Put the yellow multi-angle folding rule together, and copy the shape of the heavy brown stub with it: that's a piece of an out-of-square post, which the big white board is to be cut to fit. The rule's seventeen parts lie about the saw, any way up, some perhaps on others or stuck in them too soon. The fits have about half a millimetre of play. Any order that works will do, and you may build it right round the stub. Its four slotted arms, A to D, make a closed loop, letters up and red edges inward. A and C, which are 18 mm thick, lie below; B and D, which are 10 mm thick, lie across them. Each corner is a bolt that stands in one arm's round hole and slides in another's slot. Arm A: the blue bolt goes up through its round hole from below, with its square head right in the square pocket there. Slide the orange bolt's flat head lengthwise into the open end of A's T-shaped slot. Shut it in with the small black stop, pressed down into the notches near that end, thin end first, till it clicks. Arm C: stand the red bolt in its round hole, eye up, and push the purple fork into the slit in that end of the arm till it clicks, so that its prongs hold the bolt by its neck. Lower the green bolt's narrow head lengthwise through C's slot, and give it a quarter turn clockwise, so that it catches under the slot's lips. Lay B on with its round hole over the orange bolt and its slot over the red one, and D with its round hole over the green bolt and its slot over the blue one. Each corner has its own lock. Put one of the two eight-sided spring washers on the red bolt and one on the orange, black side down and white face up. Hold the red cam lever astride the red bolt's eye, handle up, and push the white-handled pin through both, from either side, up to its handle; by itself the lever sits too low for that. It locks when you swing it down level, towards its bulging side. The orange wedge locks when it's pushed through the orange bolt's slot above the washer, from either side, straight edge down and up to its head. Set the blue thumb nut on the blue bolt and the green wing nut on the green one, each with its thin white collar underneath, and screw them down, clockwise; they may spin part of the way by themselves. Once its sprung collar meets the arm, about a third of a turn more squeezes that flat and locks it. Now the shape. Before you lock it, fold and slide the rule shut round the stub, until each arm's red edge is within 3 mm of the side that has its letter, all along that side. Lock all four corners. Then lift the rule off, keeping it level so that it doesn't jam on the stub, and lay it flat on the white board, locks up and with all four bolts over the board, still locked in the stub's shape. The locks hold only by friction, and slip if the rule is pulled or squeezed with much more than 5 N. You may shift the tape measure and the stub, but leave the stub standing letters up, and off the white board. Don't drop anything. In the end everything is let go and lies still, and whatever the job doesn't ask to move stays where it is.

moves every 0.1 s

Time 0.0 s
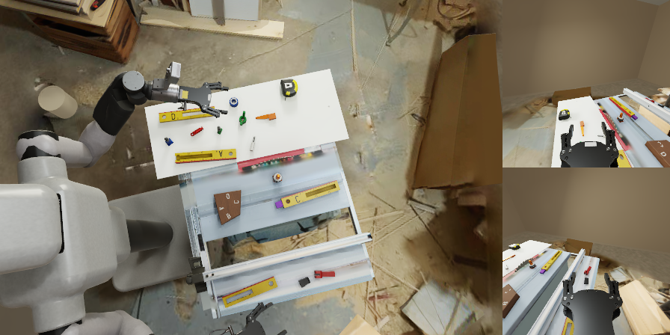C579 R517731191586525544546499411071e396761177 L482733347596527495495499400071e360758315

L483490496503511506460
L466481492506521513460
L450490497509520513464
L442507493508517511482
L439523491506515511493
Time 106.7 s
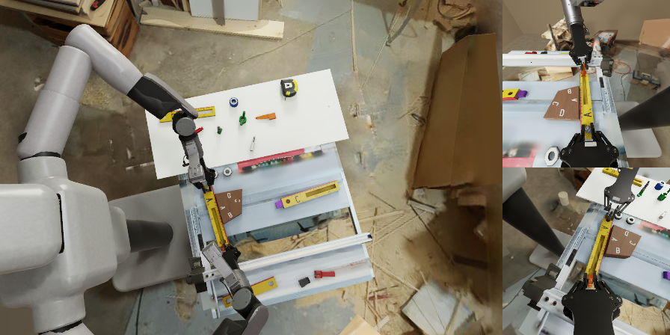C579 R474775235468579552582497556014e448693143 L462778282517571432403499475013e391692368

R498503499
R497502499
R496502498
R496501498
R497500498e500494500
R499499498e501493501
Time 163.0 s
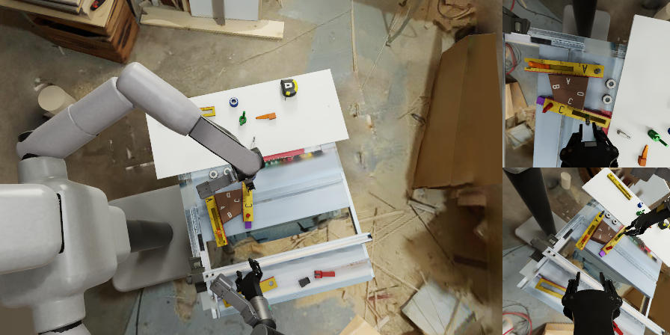C579 R494754220479584551563472572047e445690139 L495769289498600498460501592024e434672331

R510504476490474484500 L499459500483486502500
R510509475490474484500 L500446505480482502500
R510512475490474485500e505488505 L498439505479481503500
R509516476490475485500e503488504 L499434504479482502500
R509517477490475484500 L498434506479482502500e469484526
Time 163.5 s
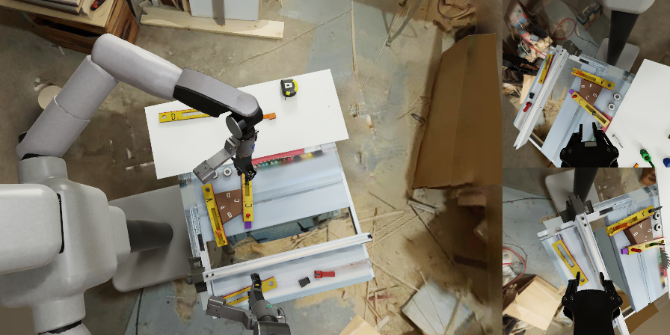C579 R499761206487596524514477596047e447687142 L494741288498592460433528569024e422666345

R506520481490474485500 L496435506479481502500e467486525
R504523484490474486500 L496437508479480503500
R501525490490474486500 L495445506477480503500
R499526494490474486500e497506497 L495452505477480502500
R496524499494485493500e500503500 L496471505477480503500
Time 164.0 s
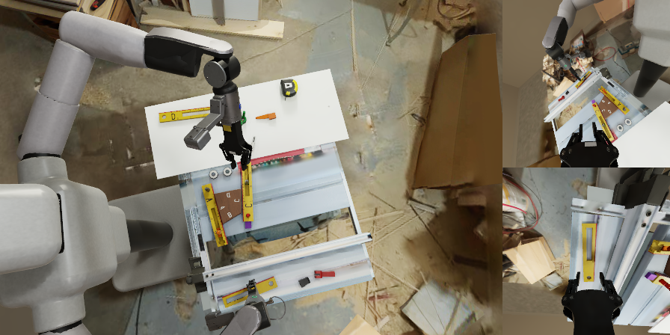C579 R502773199507600505467498594047e446690140 L492713290513568428413543525024e405665357

R495521501498496500500 L497485503476480503500
R500511501 L497498503486489503500
R499505500 L496504503497497501500
L500501500
hold
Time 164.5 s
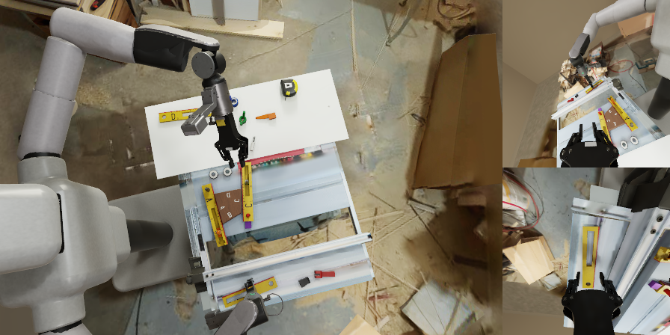C579 R502777199507600504465499594047e447691141 L491711290522557421410544506024e398669363

hold
hold
R501503500
R503506499500500498500
R502509499
R499509500
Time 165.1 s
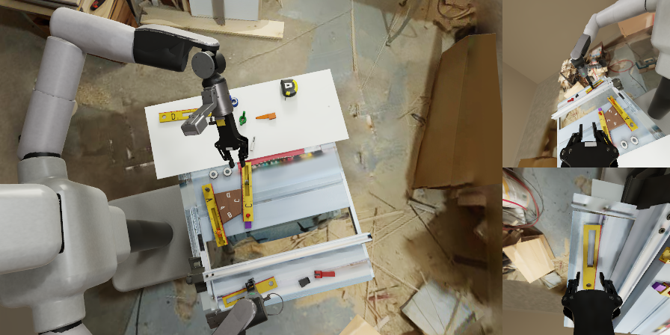C579 R502780199509600504465500594047e447692141 L491711291522557421410544506024e398669363

R499508500
R500507500
R500505500e503496503
R500505501e504495504
R502504500
